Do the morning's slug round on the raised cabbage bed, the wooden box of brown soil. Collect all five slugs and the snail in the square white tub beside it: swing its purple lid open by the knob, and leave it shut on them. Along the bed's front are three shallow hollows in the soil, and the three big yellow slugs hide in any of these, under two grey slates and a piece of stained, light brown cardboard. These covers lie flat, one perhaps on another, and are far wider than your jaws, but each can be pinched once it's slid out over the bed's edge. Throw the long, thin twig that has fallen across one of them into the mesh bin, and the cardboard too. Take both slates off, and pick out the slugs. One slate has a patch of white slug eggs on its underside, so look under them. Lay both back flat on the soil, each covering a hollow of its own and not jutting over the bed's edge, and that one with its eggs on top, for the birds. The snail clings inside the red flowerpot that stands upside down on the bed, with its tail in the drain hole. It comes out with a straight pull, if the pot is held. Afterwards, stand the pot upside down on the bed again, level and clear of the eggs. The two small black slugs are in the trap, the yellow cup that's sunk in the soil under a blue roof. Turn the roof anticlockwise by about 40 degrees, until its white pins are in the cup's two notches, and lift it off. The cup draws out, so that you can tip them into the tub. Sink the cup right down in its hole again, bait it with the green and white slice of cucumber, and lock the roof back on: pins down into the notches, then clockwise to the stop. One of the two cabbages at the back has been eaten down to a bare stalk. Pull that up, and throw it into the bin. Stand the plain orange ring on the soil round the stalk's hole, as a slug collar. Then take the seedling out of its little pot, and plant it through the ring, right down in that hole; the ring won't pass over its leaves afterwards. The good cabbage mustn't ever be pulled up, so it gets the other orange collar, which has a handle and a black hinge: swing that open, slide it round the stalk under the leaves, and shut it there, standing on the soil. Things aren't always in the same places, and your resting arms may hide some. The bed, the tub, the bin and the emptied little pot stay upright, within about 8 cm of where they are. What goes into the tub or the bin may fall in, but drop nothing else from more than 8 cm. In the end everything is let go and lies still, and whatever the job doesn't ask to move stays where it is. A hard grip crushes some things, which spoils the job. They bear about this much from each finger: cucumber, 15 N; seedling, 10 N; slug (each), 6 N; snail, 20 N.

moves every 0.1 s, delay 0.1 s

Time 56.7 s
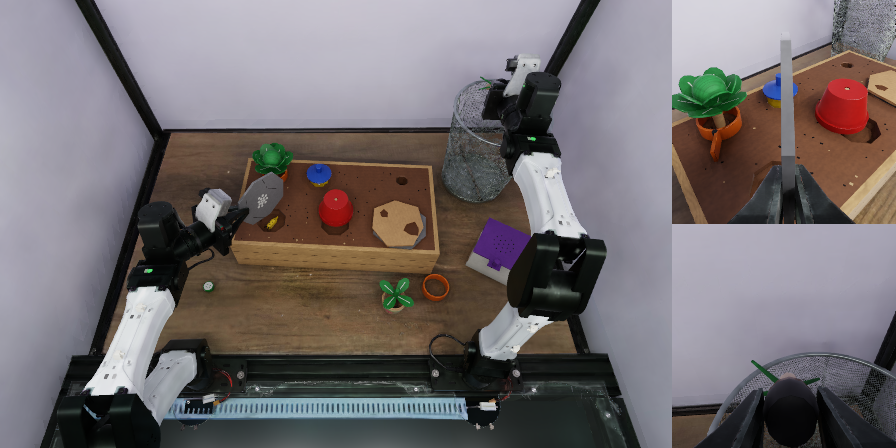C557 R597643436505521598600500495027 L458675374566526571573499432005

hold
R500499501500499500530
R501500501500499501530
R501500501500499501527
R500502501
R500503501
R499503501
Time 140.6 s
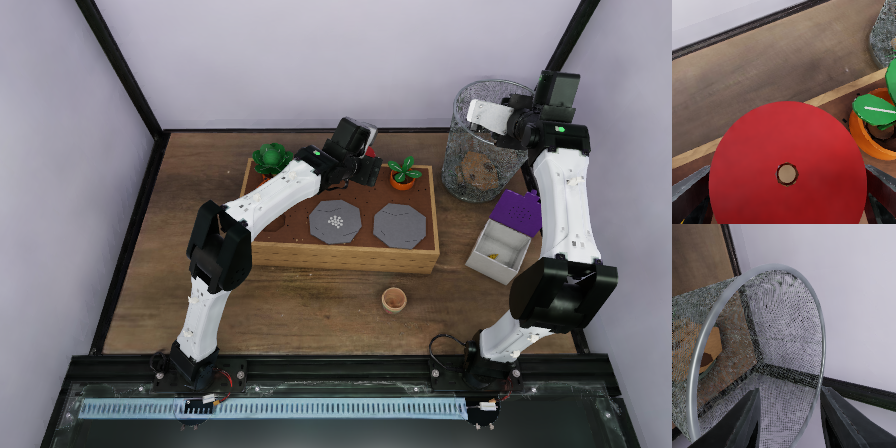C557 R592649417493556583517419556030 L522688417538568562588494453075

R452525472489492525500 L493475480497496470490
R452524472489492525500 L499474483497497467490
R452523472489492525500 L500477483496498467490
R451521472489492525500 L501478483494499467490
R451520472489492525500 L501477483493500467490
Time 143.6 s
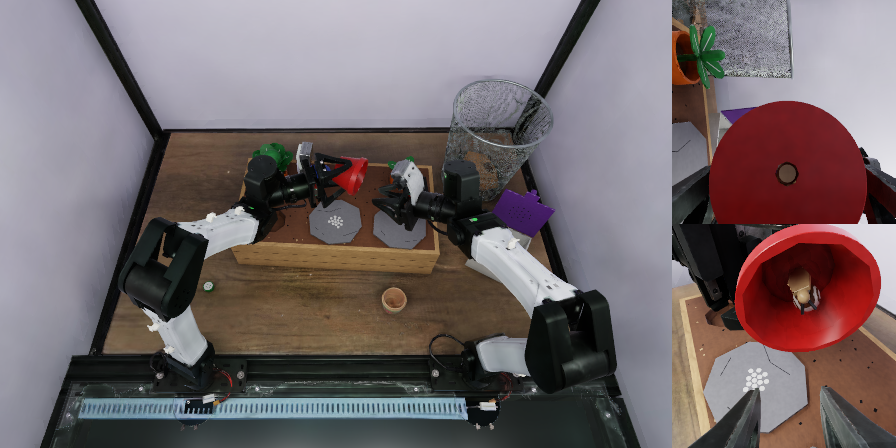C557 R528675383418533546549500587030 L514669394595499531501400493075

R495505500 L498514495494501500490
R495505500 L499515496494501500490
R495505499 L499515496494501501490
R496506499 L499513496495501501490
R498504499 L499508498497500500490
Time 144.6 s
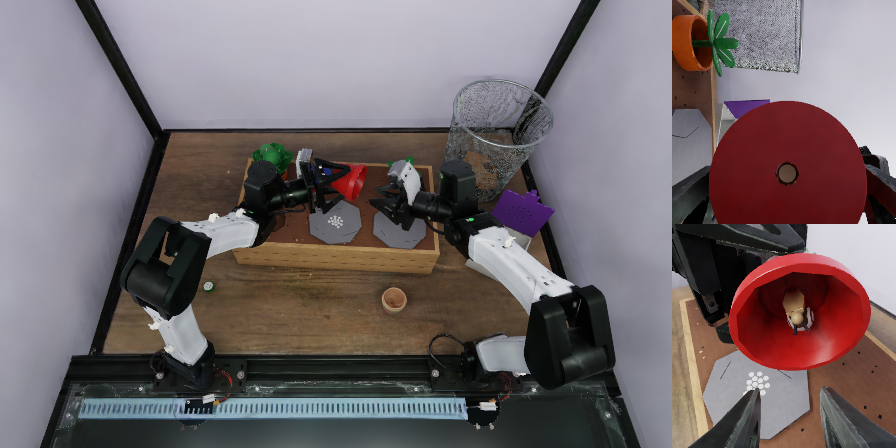C557 R526676383417533545548500588030 L514672393596500529500400500075

hold
hold
R496497504507500496500
R493493508515500492500
R492489513521500489500
R495484518526501487500
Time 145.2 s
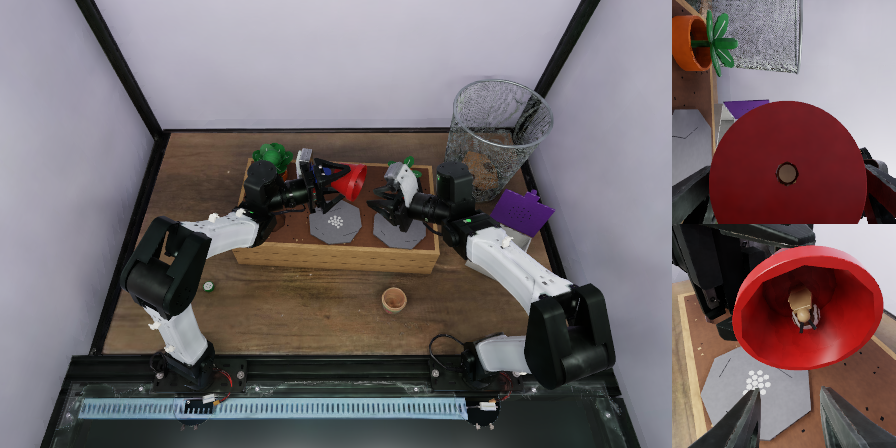C557 R525677383418534546547495588030 L514672393596500529500400499075

R493480523526502488500
R489476527525502489500
R483478526519501493500
R481481525513502496500
R481487521509502498500
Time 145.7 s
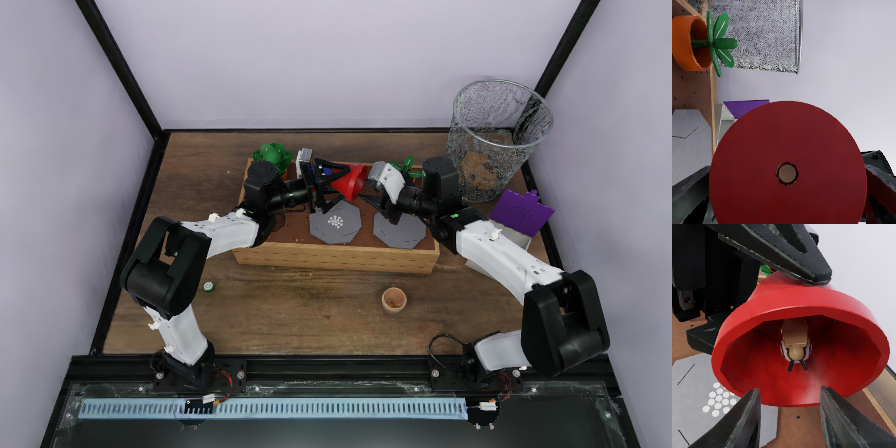C557 R520675389422534552544471585030 L514672393596500529500400499075

R482489517507502500500
R484494513507502500500
R486496510506502501500
R490493508506502501500
R494493506504501501500
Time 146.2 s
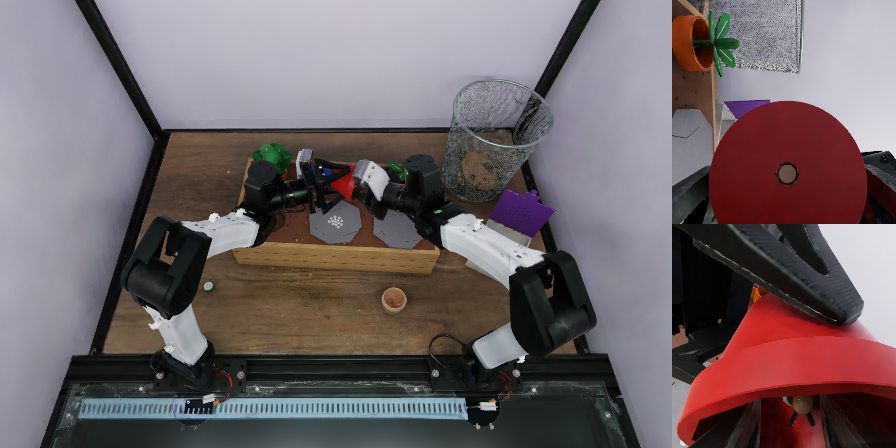C557 R513677393423534554544467584030 L514673393596500529500400500075

R497493504503501501500 L500498500
R497492502 L499498500
R497493502 L499498500
R497493502
R497493502
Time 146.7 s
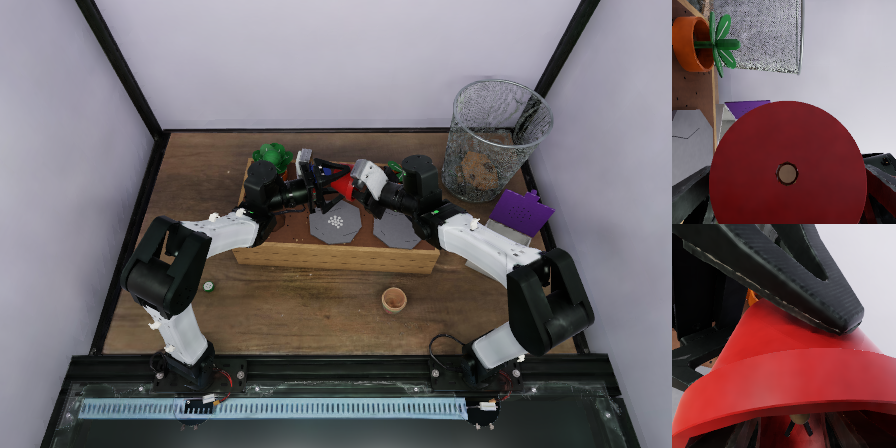C557 R513677394424533555545465583030 L513673393596500530500400500075

R497493501
R498493501501499501488
R498494501501499501488
R499494501501499501492
R500496501
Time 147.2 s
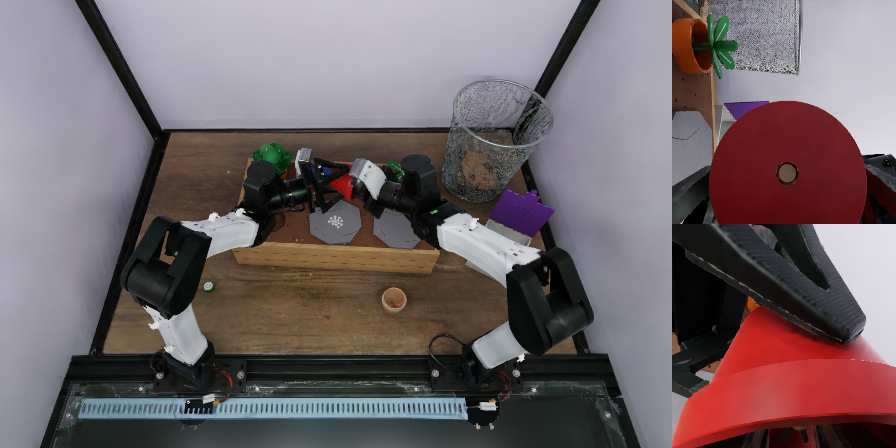C557 R512677394423532555545465582021 L513672393595500530500400499075

R500496500
R500497500
R500497500
R501497500
R501497500
R500497500
R504499498501501501500
R507502496501502501500
R510504493500503501500
R514506491500505501500
R518507488500506501500
R521508488500506500500
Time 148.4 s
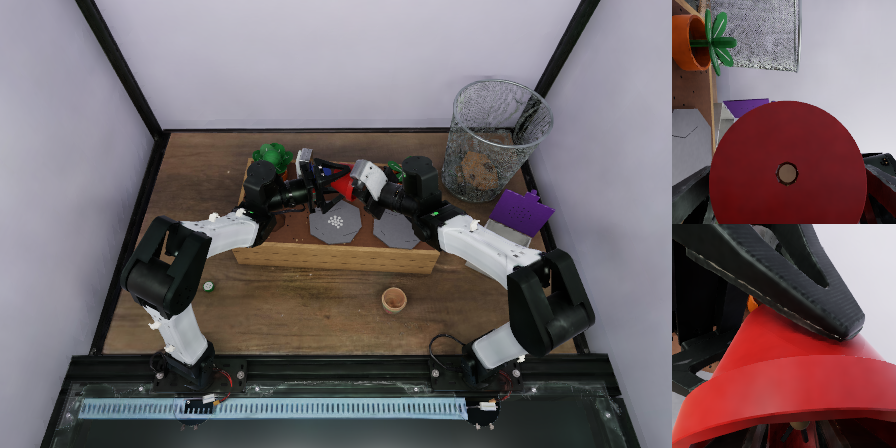C557 R513677393423531556545464582021 L514672392596500528500400499075

R522509488499507499500 L498500503
R523510488499507499500 L495500506500497500490
R523510488498506499500 L495500507500496500490
R523510489498505499500 L496500505
R522511492498505499500 L500499500
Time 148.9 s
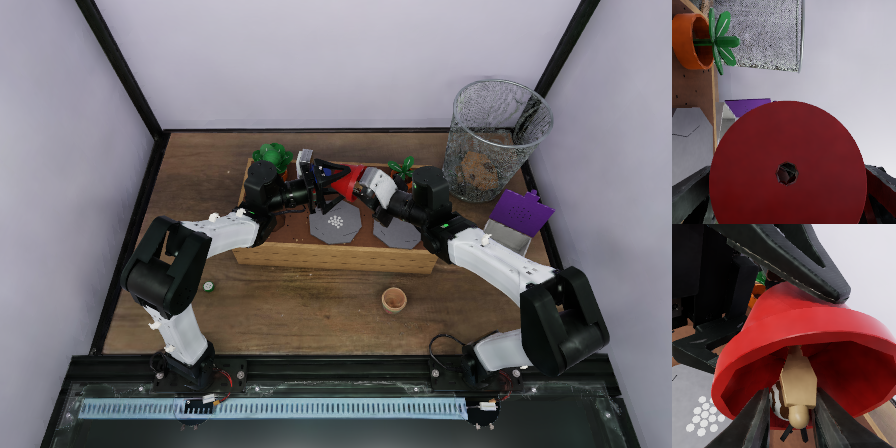C557 R518676389425529559548463579021 L513673393595500530500400500075

R520516493496504498500 L503498496
R518517492496504498500 L503498495
R516516492496503498500 L503498496
R517517491496503497500 L501498497
R517517492496503497500 L501498497
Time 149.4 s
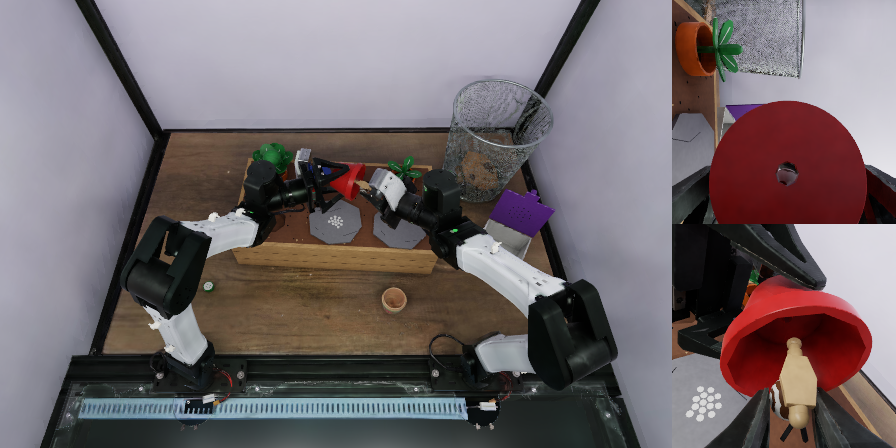C557 R522674387425527561550463578021 L513673394595501531501400500075

R514519493495503497500 L501498497
R511521493494502496500 L501498497
R509523494494502496500 L501498498
R509523495494502496500 L501498498
R509521495495503496500 L501499498
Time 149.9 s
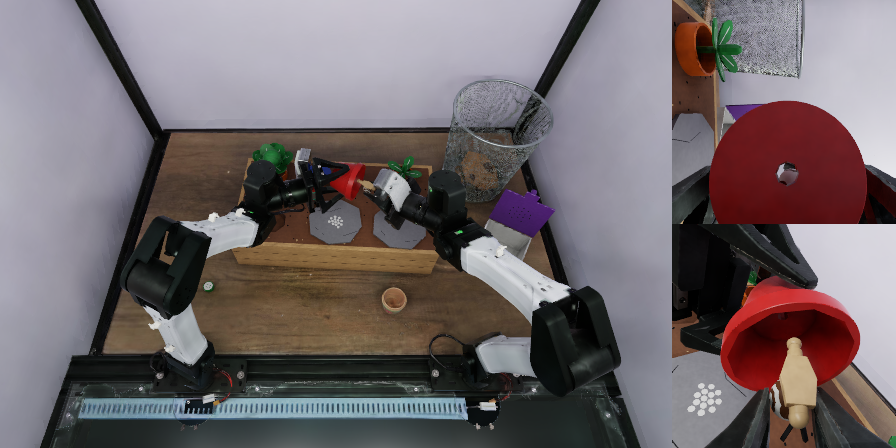C557 R523673387425526561550463578021 L513673394595500531501400500075

R509521496495503496500 L501499498
R508519496495503496500
R506512499497503497500
R504506501
R502502501
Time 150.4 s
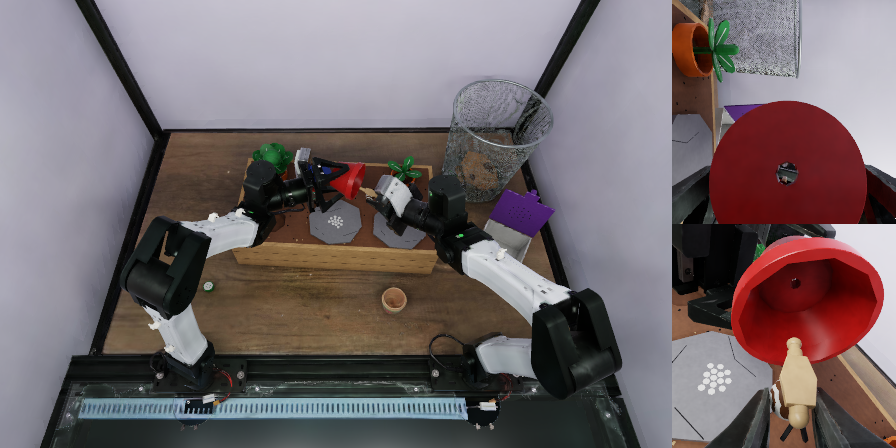C557 R525678385427531560551466579021 L513672393595500531500400499075

R501500501
hold
R500498500
hold
hold
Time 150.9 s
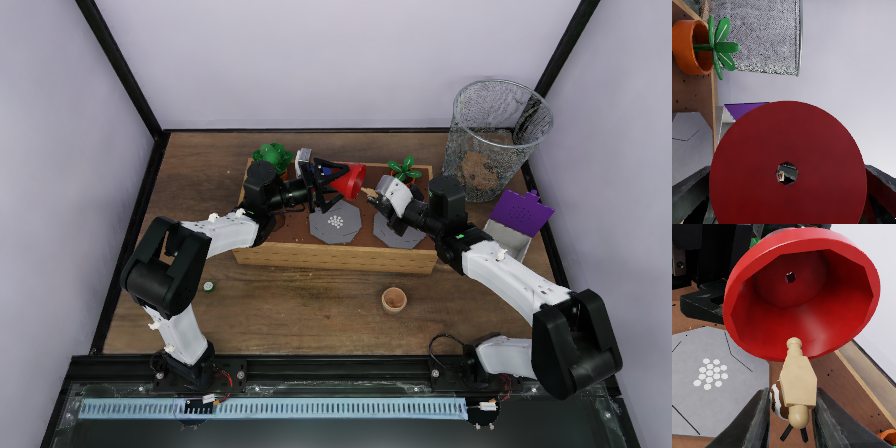C557 R526679385428532562551465578021 L513673393595500530500400499075

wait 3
R513499495 L501502504504498506490
R526499490500501501500 L502504508509495512490
R538504488498505502500 L503505512513493517490
R539509487496507503500 L504505516515491520490
R537516488493508504500 L504504521517489521490
R536522490491510504500 L502507522517488522490
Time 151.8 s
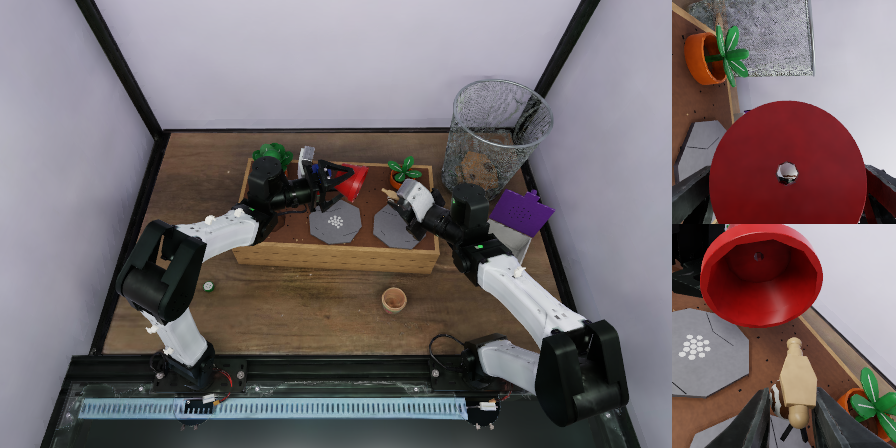C557 R539678383433530568559464573021 L515674393594509533514402487075

R537523492490511505500 L501510522516488524490
R537522492490512506500 L500510523515489525490
R538521493490512507500 L500508523515490525490
R537521492490512507500 L499507523515490525490
R536521492490512508500 L499510522514491526490
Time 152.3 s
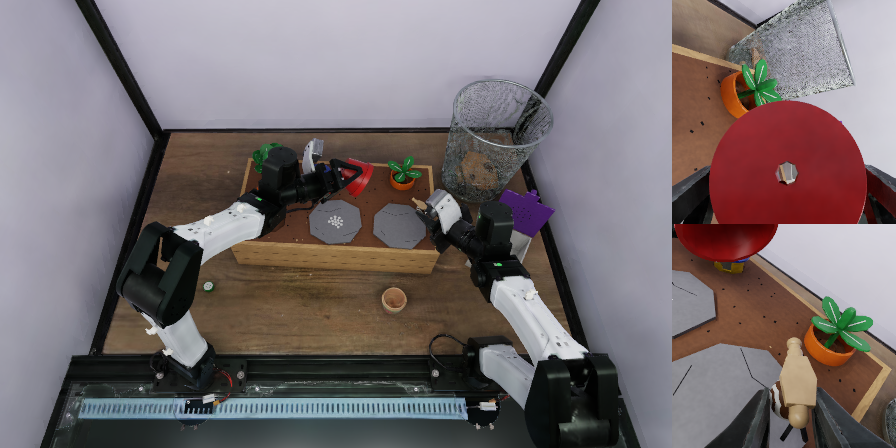C557 R556686381446533577572471563021 L517676399586524544540413470075

R536521492490512508500 L499513522513491527490
R536522492490511508500 L499515522512492529490
R536522492490511508500 L499519524510492530490
R535523492490511508500 L499525524508493531490
R534522491491511508500 L498528523507493531490
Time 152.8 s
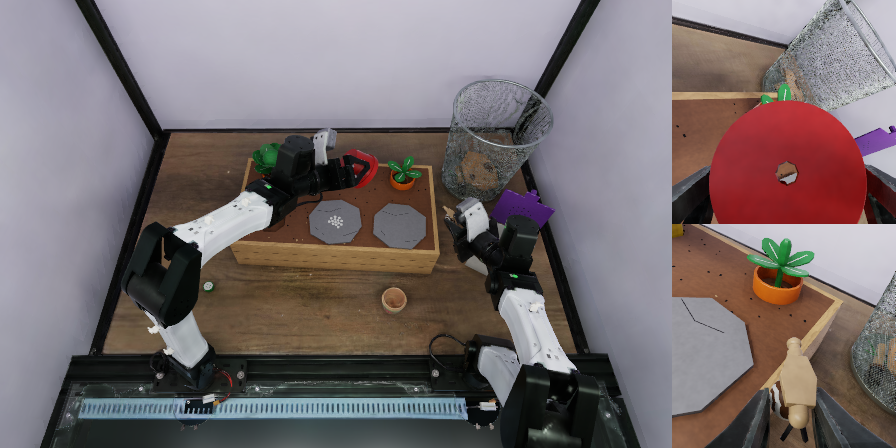C557 R574692379461537584585480549021 L519674403575537555563434458075

R534522491491511508500 L496529522506494532490
R535522492491511508500 L496526522505495532490
R534522492491511509500 L496524522504496532490
R534523492491510508500 L496523522504497533490
R531524492492509508500 L495526519502498532490
